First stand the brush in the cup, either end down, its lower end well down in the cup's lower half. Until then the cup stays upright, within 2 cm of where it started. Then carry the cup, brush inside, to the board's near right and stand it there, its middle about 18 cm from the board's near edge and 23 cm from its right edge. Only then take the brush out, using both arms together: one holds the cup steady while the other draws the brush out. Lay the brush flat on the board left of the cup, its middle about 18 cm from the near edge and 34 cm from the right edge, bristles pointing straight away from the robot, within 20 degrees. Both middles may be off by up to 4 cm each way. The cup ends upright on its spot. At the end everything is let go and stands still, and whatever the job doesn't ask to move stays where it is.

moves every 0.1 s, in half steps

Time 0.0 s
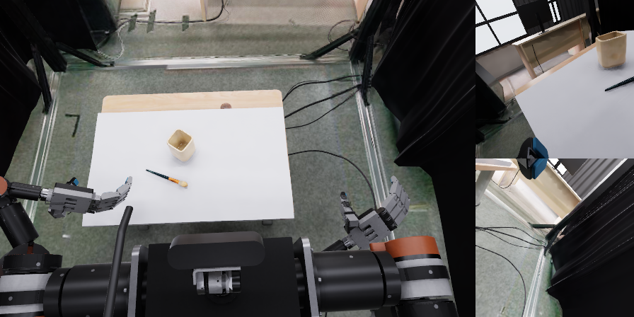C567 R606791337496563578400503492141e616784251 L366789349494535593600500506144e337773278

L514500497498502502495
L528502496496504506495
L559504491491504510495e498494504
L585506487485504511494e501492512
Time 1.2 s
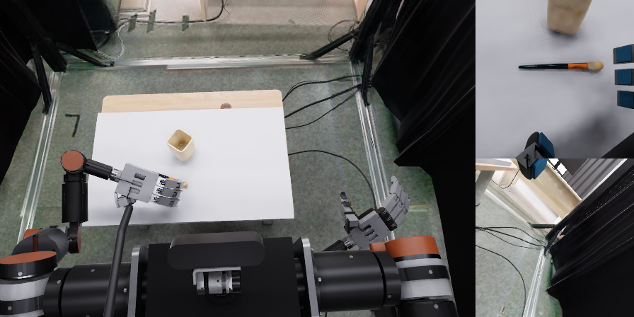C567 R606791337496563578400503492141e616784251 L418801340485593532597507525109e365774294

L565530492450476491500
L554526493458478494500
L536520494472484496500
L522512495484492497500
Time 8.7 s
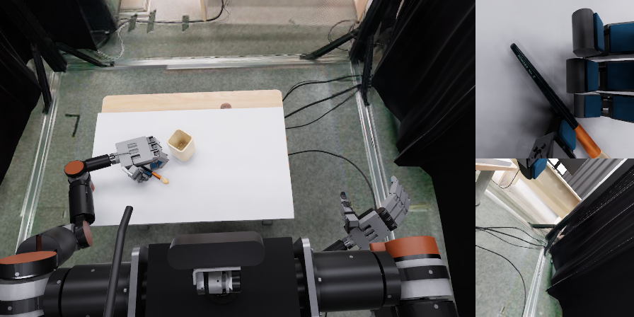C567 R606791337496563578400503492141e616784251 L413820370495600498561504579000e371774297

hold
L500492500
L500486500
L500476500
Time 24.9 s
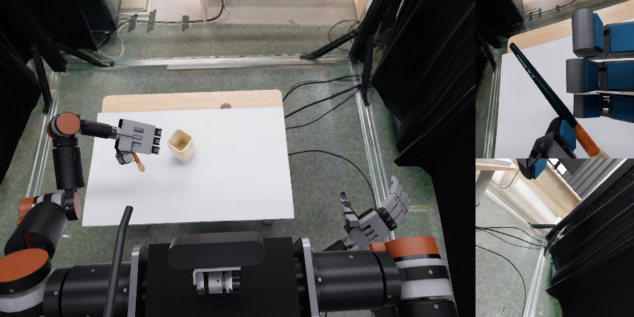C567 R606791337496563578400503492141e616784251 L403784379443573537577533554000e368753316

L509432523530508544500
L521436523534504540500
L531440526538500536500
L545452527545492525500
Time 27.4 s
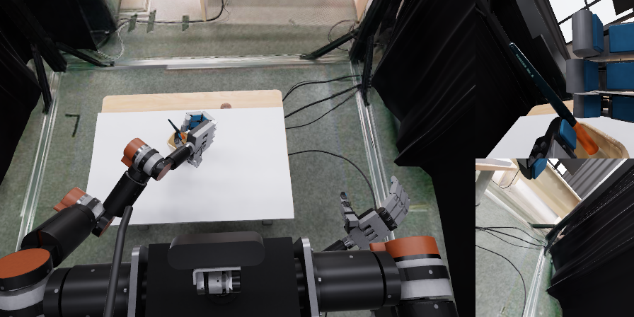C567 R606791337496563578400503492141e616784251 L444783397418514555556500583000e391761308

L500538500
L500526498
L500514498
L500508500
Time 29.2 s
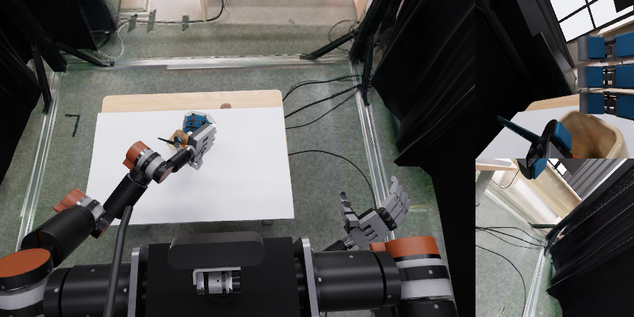C567 R606791337496563578400503492141e616784251 L444788396418515555555499583022e390762306

L493486488503498490529
L489480483503496486526
L487480481503496482540
L487484479503496478534
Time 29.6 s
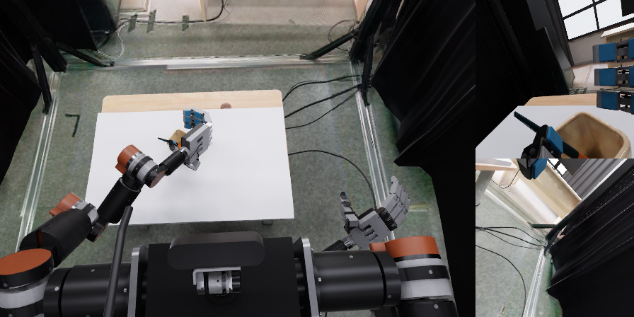C567 R606791337496563578400503492141e616784251 L442783393418524553552490585071e385766304

L485494477503494476540
L485502477505494476537
L489528483503496482537
L493550490501496486521
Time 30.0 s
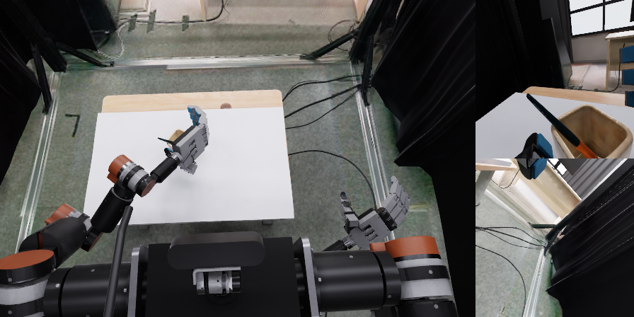C567 R606791337496563578400503492141e616784251 L440786389421535551547480586124e380772297

L496560494500498494508
L496566496
L498550498
L500532498
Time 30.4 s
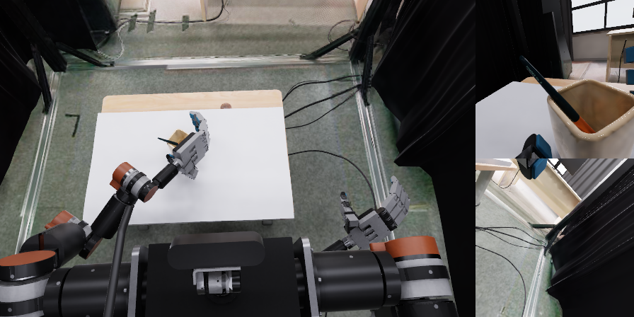C567 R606791337496563578400503492141e616784251 L439797388422536551546479586128e378775293

L502514500500500500460
L502504504500500500460
L502500504500500500475
L504500504500500500470
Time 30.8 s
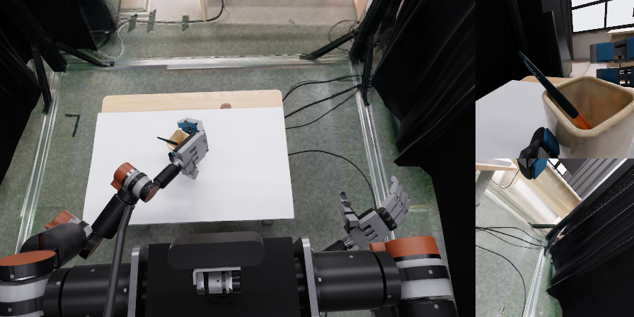C567 R606791337496563578400503492141e616784251 L440799389421536550546479586063e379775293

L502500504500500500495
hold
hold
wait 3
L500492500
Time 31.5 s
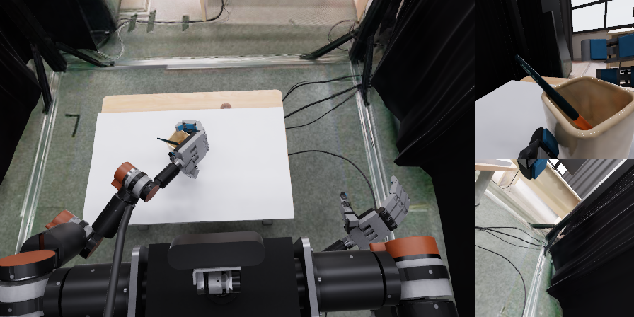C567 R606791337496563578400503492141e616784251 L440798389421536550546479586061e379775293

L500486500
L500476500
L500468500
L502472502
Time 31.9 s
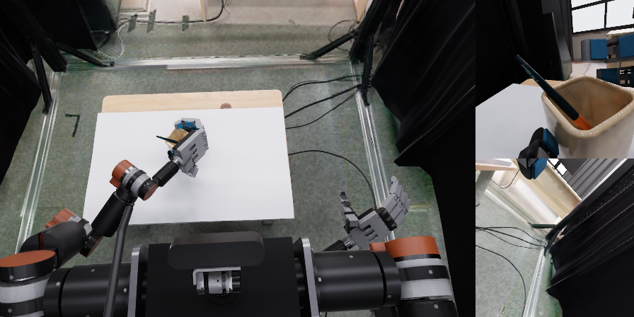C567 R606791337496563578400503492141e616784251 L440793389421536550546480586061e379774294

L502480502
L500490500
hold
hold
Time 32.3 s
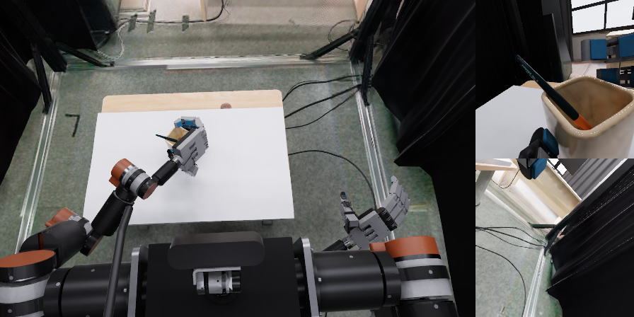C567 R606791337496563578400503492141e617784251 L440792389421536550546479586061e379773295

hold
R494498502502496500500 L508500496500502500500
R488496505502490500500 L514500493500504500500
R477494511504480502500 L531500486500510500500
R467492514508472502500e517492475 L543500478500514500500
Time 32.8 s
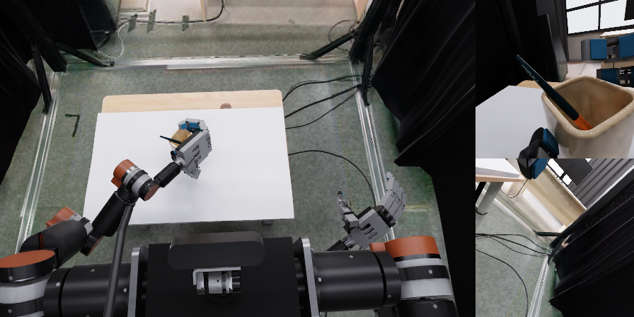C567 R602790339485560579402503480141e620783250 L445792387424536554550479584061e380773295

R457492518510460499500e533488478 L560500471500518500500
R451494521508452496500 L574500464500520500500
R441494525508446492494 L586498459500524500500
R436496526511440491494 L595500453500528500500
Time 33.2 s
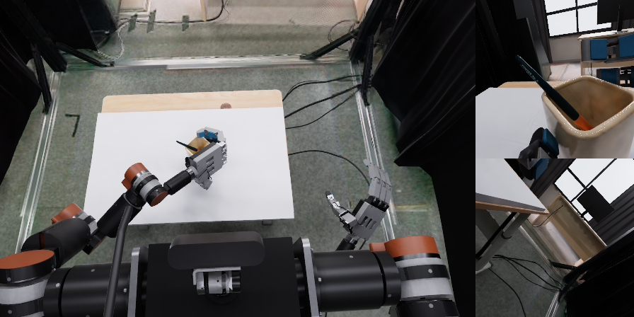C567 R590788344457555572417508445135e631779251 L461792379434536566564480574061e383772296

R436500528509440486500 L595500453502528500500e528494502
R436502530507440484500 L595500455500526500500e532494504
R434506530505440484496 L587502457498524498500
R432508532503440482500 L580498460500524498500
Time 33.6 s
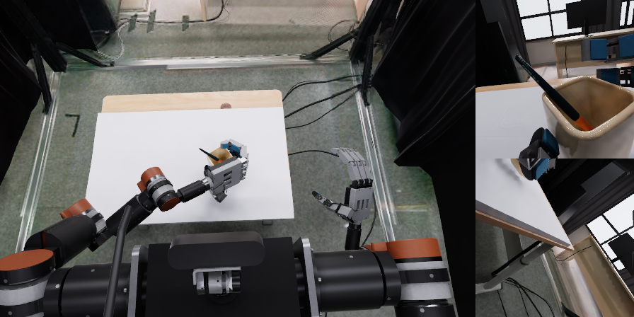C567 R574789350434558548452517414132e644774263 L481792369449536578577479560061e388770298

R426510536501440482495 L564510470500518500500
R424514538499440482500 L549518477502514500500
R418516541493442482500 L525524487500508500500
R411518547489444479500 L504528496
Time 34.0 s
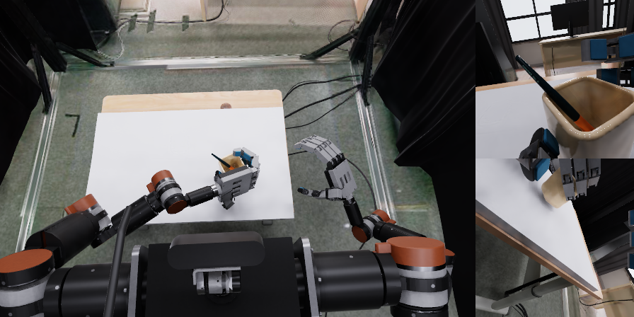C567 R556793357428568512498515401128e649767283 L489796365456536582582479554061e391768300

R411516545485450479494 L500520500
R413516545485456477494 L500514500
R426512538487466479500 L500508500
R438506533489476481500
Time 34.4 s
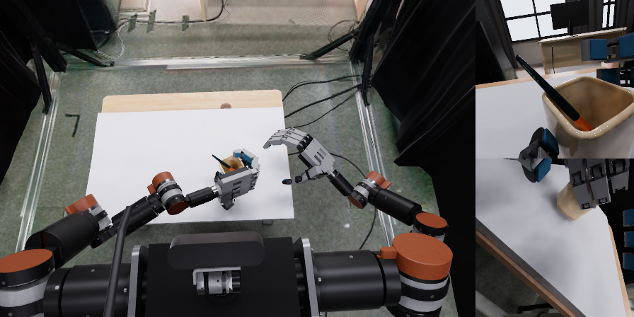C567 R539797365440578483529501404120e644761303 L489799365456536582582479554061e390768300

R457504520491484487500
R473502515494490492500
R488502507498494496500
R496500502
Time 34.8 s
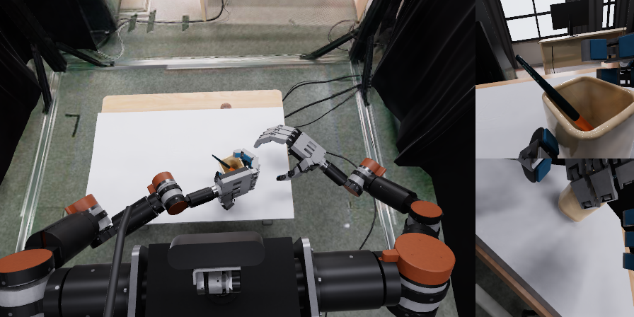C567 R534798368446580476536496407120e641757310 L489799365456536582582479553061e390768300

hold
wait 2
L498500498500500500529
L496500498500500500529
L494502498500500500536
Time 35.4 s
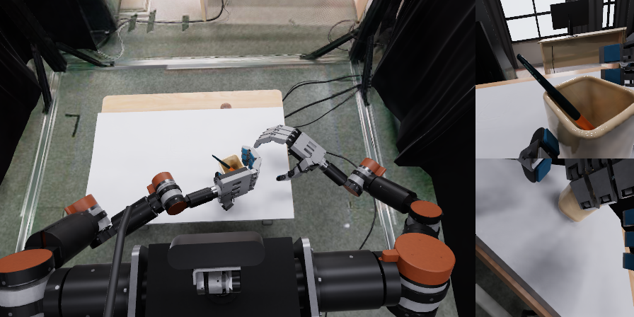C567 R534798368446580476536496407120e641757310 L488799365456536582582479553087e390768300

L492500496500500500527
L496488496500500500513
L500476498
R492502500 L500450500
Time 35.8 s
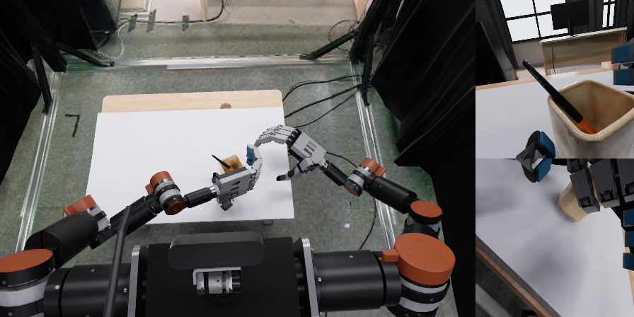C567 R533798368446581476536496407120e640758311 L488795364456536582582479554106e389768300

R482504499 L498430500
R464506498500500502500 L476432493504504494491
R450510497 L457440484505508490491
R432516496498500502495 L439464477505510488485
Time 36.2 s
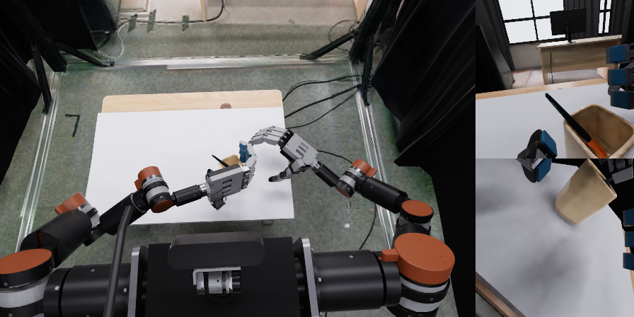C567 R525800368445580476536496407120e633761312 L482782361461537584583474550092e382767302

R418518495498500502495 L433480474505512486490
R414518493 L447494479503510490494
R414518493 L465496488502506494500
R426514494500502500500 L484498495e478500495
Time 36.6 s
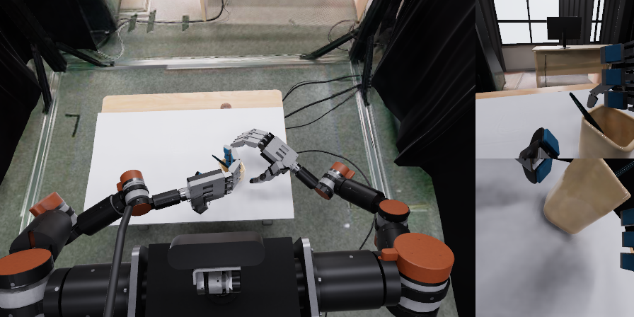C567 R507804367445580476535496406116e619765313 L472780358469538587584467544081e366766302

R438512494 L496500500
R458508498
R474504499
R488502499500500500473
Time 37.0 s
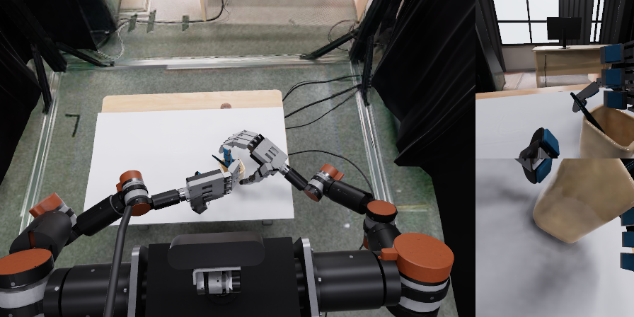C567 R499805366445580476535496406100e612767313 L472780358469538587584467544081e365766301

R498500498500500500473
R500500500500500500505
hold
hold
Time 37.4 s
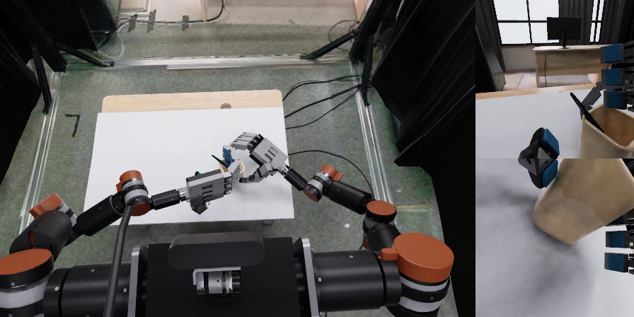C567 R499806366445580476535496406085e611767313 L472780358469538587584467544081e365766301

hold
hold
R500500500500500500478
R500500500500500500478
hold
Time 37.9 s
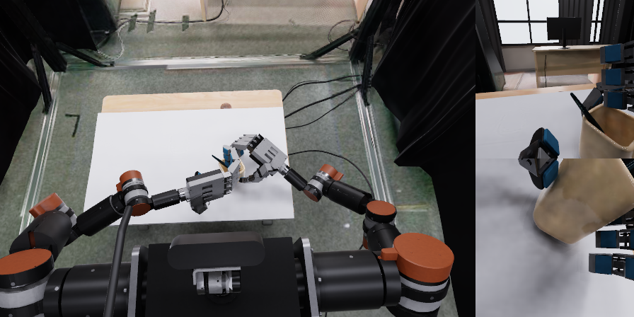C567 R499805366445580476535496406067e611767313 L472780358469538587584467544081e366766301

hold
hold
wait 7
L504502504500500500494
L509506511500500500494
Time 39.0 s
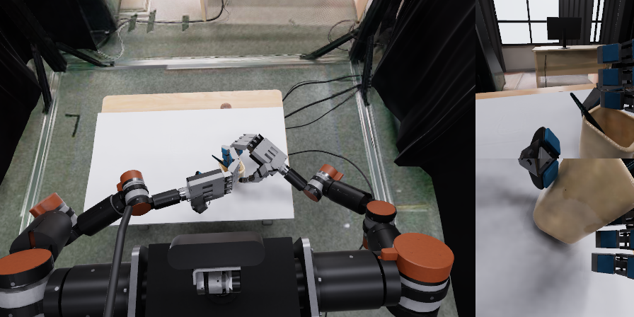C567 R499805366445580476535496406068e611767313 L473780358469538587584467544073e366766301

L519512523500498500485
L526518532502498500484
L528518534502500500487
L528520536500500502487
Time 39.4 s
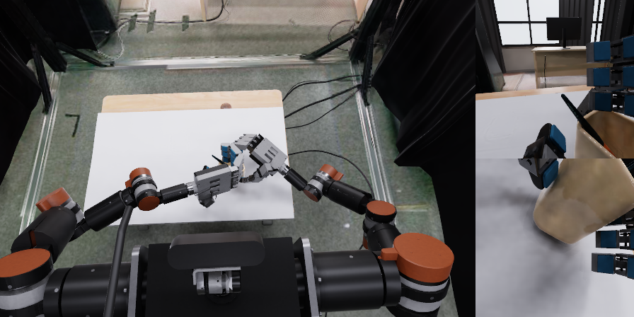C567 R499805366445580476535496406068e611767313 L478784365468536588583467544041e371764305

L522518533500500502488
L516516529500500500493
L509514525500500500493
L503512520
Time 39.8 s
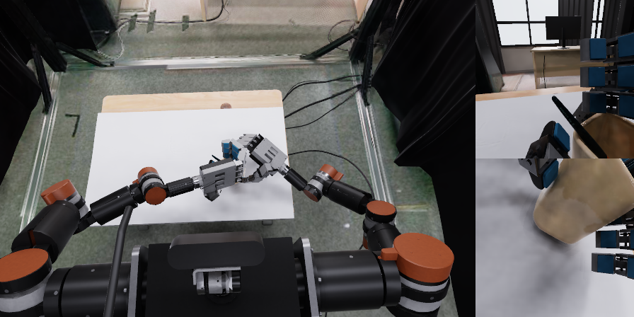C567 R499805366445580476535496406068e611767313 L481787371468536588584467544027e374760309

L501508514
L502506506
hold
hold
